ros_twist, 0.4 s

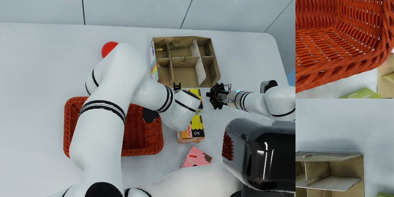R 371 -180 84, 50 16 -85, -86 5 -50, 0. L 374 -57 85, 48 -23 -84, 87 0 50, 0. Camera 3 205 928, 39 -17 -91, -9 -98 15

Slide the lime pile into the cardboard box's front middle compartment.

right_twist: {linear: {x: 0.003, y: 0.009, z: -0.022}, angular: {x: 0.01, y: 0.11, z: 0.02}}
right_gripper: {position: 0.000}
left_twist: {linear: {x: 0.000, y: -0.009, z: -0.022}, angular: {x: -0.05, y: 0.09, z: -0.05}}
left_gripper: {position: 0.000}
